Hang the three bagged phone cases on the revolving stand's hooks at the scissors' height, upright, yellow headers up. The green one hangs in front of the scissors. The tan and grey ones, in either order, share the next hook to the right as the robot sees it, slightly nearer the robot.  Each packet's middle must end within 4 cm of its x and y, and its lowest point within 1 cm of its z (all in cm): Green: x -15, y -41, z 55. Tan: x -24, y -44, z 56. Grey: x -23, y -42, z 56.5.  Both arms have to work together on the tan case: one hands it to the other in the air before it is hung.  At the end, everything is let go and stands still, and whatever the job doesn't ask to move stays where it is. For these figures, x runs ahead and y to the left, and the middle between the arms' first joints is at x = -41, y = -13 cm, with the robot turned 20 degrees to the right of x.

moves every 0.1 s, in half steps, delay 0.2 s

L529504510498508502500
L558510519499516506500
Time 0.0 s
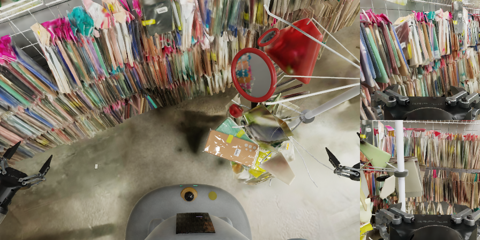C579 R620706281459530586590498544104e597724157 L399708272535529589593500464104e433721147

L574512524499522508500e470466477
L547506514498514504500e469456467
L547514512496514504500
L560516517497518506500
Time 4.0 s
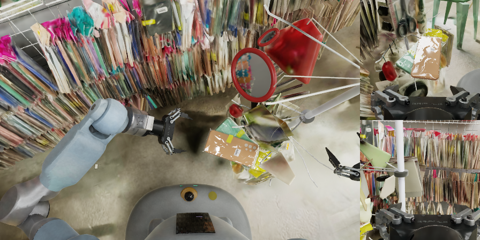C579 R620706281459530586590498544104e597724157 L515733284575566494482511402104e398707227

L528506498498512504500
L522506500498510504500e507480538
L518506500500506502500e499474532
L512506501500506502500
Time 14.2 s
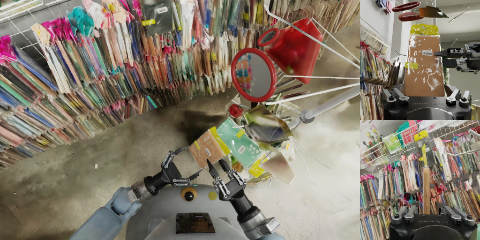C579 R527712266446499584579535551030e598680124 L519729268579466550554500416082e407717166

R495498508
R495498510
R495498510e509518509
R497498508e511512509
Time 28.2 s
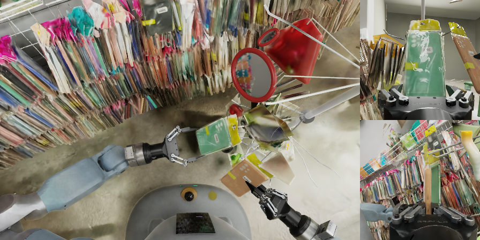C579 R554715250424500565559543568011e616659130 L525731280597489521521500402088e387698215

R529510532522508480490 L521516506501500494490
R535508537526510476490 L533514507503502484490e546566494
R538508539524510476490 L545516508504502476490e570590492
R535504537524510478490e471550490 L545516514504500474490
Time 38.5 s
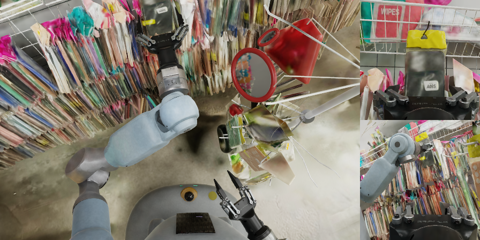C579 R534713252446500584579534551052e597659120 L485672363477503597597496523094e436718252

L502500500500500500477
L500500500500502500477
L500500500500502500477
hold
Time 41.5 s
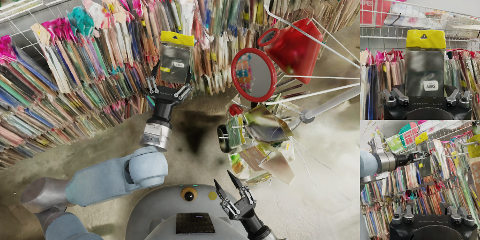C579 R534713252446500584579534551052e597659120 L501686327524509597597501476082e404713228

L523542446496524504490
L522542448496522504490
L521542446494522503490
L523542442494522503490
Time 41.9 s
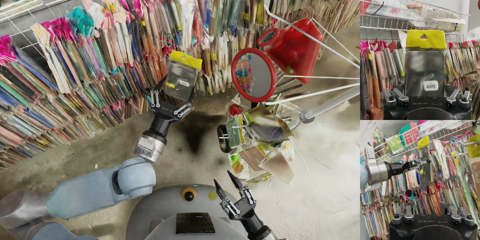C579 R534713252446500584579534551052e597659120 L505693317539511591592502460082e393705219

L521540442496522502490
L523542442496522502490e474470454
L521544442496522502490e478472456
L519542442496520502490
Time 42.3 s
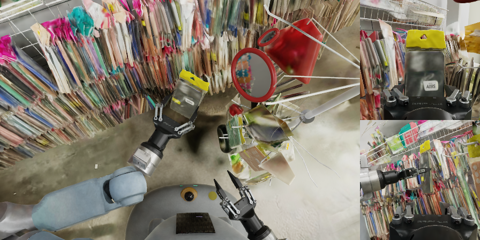C579 R534713252446500584579534551052e597659120 L509700307552514584585502448082e386698211

L517540442496520502490
L523540438494520503490
L521540440494520503490
L521538438496522502490
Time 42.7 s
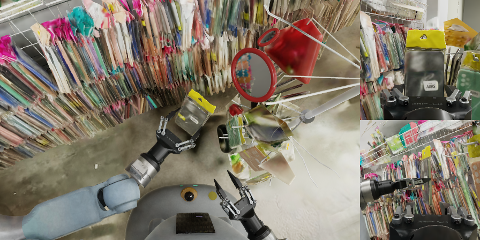C579 R534713252446500584579534551052e597659120 L514708294565517574575502434082e382690204

L517540438496520504490
L515540442496518502490e494488478
L511526463496512500490e498498482
L506522473496508502490
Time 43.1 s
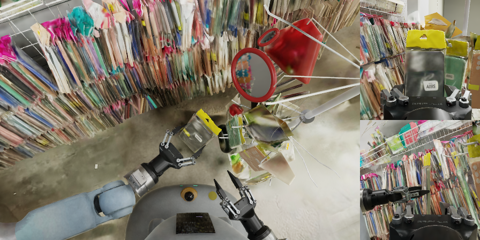C579 R534713252446500584579534551052e597659120 L518714282574519564565501424082e380686201

L508518473498508502490
L508520471498508502490
L508518475498508500490
L506514481498506500490
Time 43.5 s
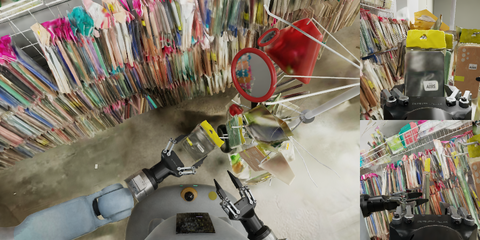C579 R534713252446500584579534551052e597659120 L521718276579521558559500419082e379684198

L503512486
L503510486500504500490
L503510488
L501510492498504502490
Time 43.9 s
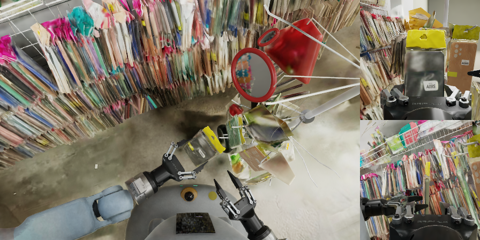C579 R534713252446500584579534551052e597659120 L522720273581521555556500417082e379684198

L503508490
L501506492
L503504494500502500490
L502504496
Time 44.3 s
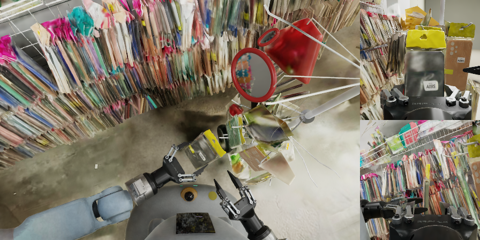C579 R534713252446500584579534551052e597659120 L522721271582522553555500416082e379684198

hold
hold
hold
R484500525498502500492
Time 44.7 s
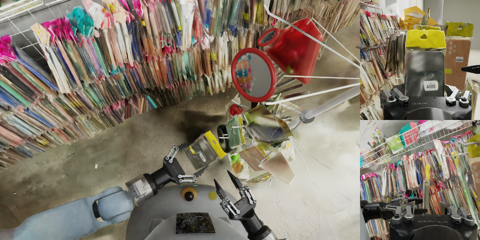C579 R534713252446500584579534551052e597660120 L522722270582522552554500416082e379684198

R472498547498502502492
R476488544502502504494
R479492536502500502488e511554513
R481498534500500500489e518550517
R481494530500500500492
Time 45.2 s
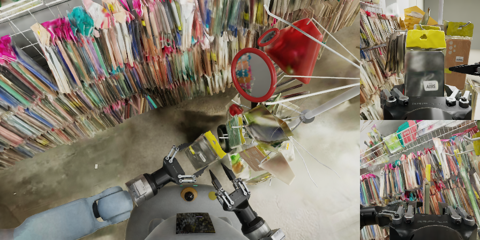C579 R529713260447501585580536549042e596670120 L522722270582522552554500416082e379684198

R484494523
R491496515
R493498513500500502494e515522513
R493500513500500500494e519522514
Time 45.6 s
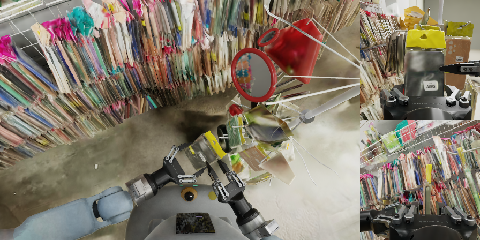C579 R526712265447501585579536549034e597677122 L522722270582522552554500416082e379684198

R491500511
R493500511
R495500510
R495500510
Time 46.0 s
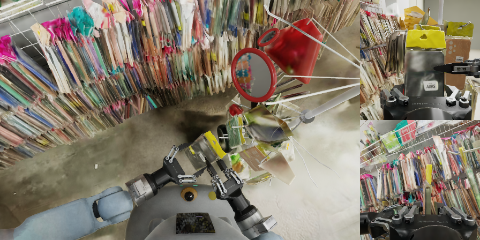C579 R525712267447501585579536549029e599681124 L522722270582522552554500416082e379684198

R495500508e509516509
R497500506e513510509
R496500502500500500472
R498500500500500500472
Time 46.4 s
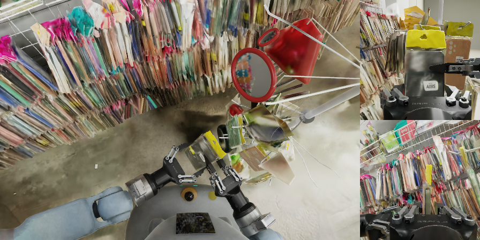C579 R524712269447501585580536549029e599683125 L522722270582522552554500416082e379684198

R500500500500500500481
R500500500500500500490
R500500500500500500490
R500500500500500502490
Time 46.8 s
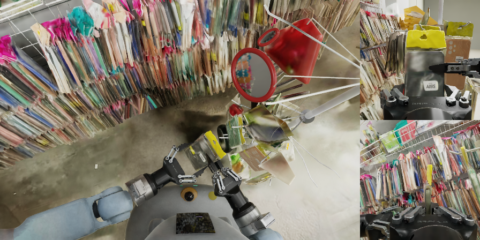C579 R524712269447501585580536549011e600684126 L522722270582522552554500416082e379683198

hold
hold
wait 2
L500500500500500500522
L500500500500500500522
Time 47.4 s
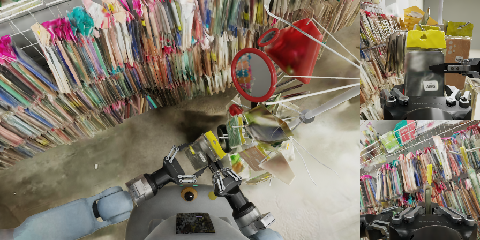C579 R524712269447501585579536549011e600684126 L522722270582522552554500416082e379683198

L500500500500500500519
L500500500500500500507
hold
hold
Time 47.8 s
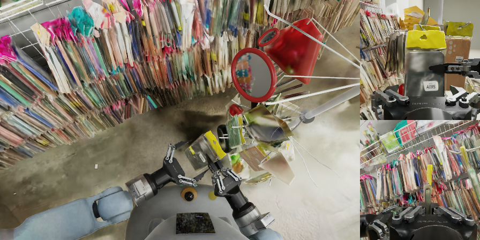C579 R524712269447501585579536549011e600684126 L522722270582522552554500416103e378681197

hold
L473492490
L446486479
L452492480
R512496473498490502490 L458492482
R521494446494482505490 L452488480
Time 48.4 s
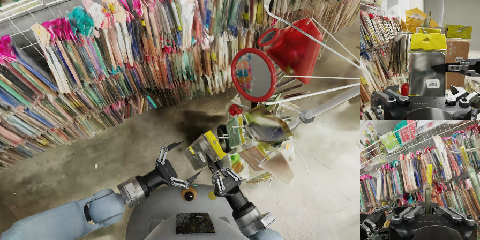C579 R524712269447500585579536549011e602681126 L515720268582522553554500416103e376669195

R527498437494480503490 L450490478
R531492439494480503490 L473498484
R539492440494478503490 L493504491
R525498464496486500490 L502502496
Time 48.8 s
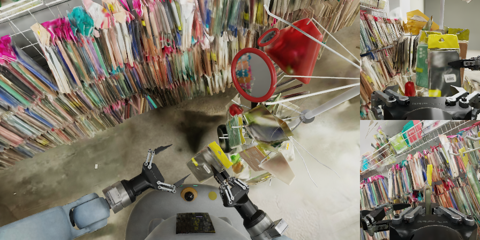C579 R528710259438500578571541557011e611670128 L507717265582522553554500416103e374656193

R528498477498490498490 L502502496
R538486477498490502490 L502502496
R548488478498488500490e507440507
R549488482496490500490e492450497
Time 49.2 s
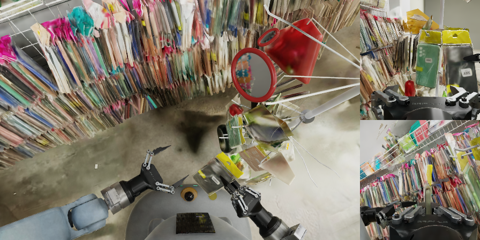C579 R536707251430499571563544563011e619654132 L506718265582522553554500416103e374654193

R547488488498494498490
R539490489498494498490
R531494491498494498490
R518500494e474504480
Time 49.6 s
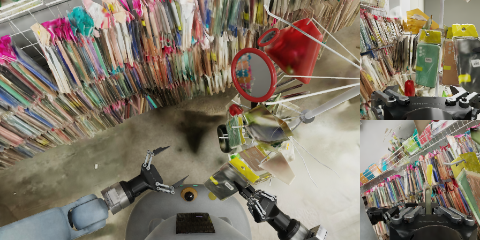C579 R544703248426499567559546566011e618645132 L506718264582522553554500416103e374654193

R514500495e466514473
R516494497500498500490
R516496497
R514500495e481508486
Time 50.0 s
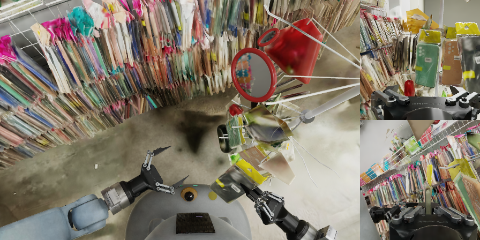C579 R547702247424500565558547567011e615644130 L506718264582522552554500416103e374654193

R512500495e474514480
R512496499500498500490
R510496499
R510498497e485512489
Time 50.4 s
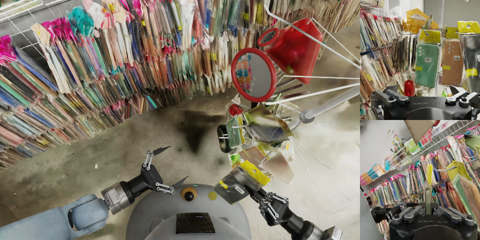C579 R550701247424500564557547567011e612645127 L506718264582522552554500416103e374654193

R508500497e479516486
R506500501
hold
hold
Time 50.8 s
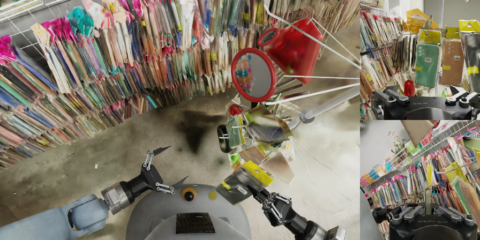C579 R551701246423500564556547568011e610647126 L506718264582522552554500416103e374654193

hold
R505508508
R512514517
R514516521502500498490
R512514519504502496490
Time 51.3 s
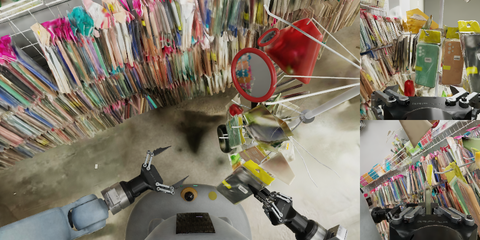C579 R552702248423500564556547568011e611649126 L506718264582522552554500416103e374654193

R510514519506504495490e500532500
R510514519506504495490e500534500
R514512521509506493490
R514512519513506489490
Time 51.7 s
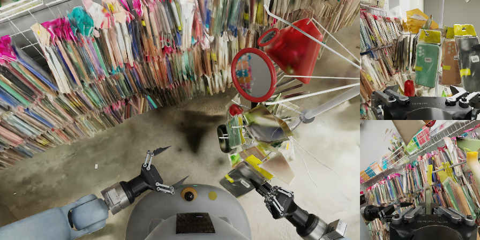C579 R555705252424500565559543568011e612654127 L506718264582522552554500416103e374654193

R514510517517508484490
R511506515517510484490
R509502511515508487490
R505500508509504493490
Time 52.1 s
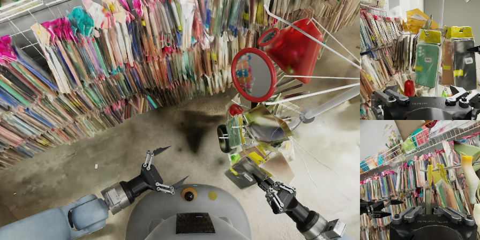C579 R557707255428501569567529569011e611659126 L507718264582522552554500416103e374654193

R505500506507504493490
R507504507509506491490
R507502507511506491490
R505502508511504491490
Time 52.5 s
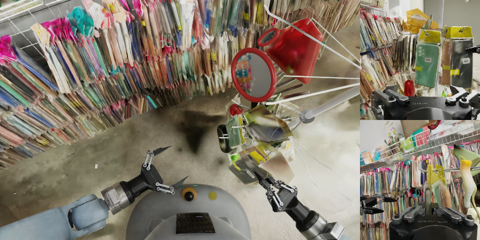C579 R558707257430501572570519568011e608662125 L507718264582522552554500416103e374654193

R507502507509504491490
R505500506506504495490
Re488508495
hold
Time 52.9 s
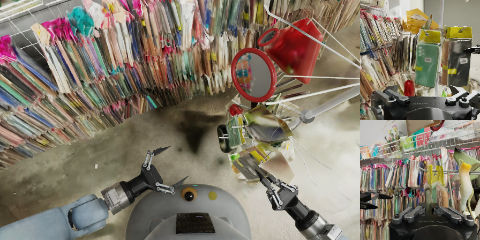C579 R559708258432500573573511567011e605664124 L507718264582522552554500416103e374654193

hold
hold
hold
R498500500500500500514
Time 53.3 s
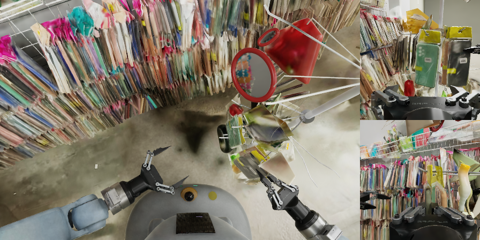C579 R560708258433500574573511567011e604665123 L507718264582522552554500416103e374654193

R498500500500500500513
R500500500500500500511
hold
hold
hold
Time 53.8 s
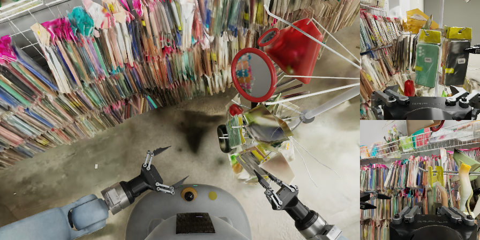C579 R559708258432500574573511567022e604665123 L507718264582522552554500416103e374654193

hold
R517500482
R529500467
R535504467
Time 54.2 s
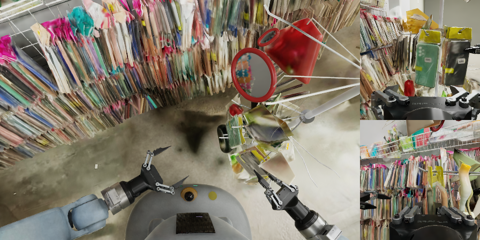C579 R560707257432499574573511567022e604665123 L507718264582522552554500416103e374654193

R521504482e477496490
R517504484e477502490
R517500484
R519502484
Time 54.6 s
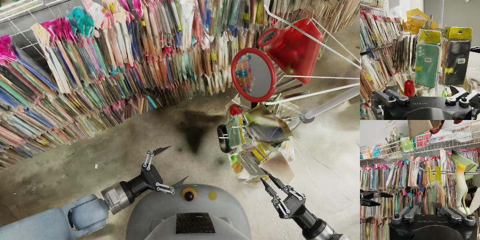C579 R564708252432500573573511567022e601661121 L507718264582522552554500416103e374654193

R517502486
R513500489
R511500491e486502495
R509500493e486506495
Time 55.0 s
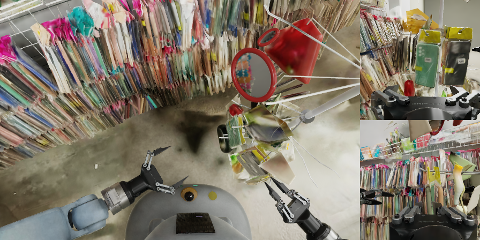C579 R567708249432500574573511567022e599660120 L507718264582522552554500416103e374654193

R510500495
R509500493
R509500493
R506500495
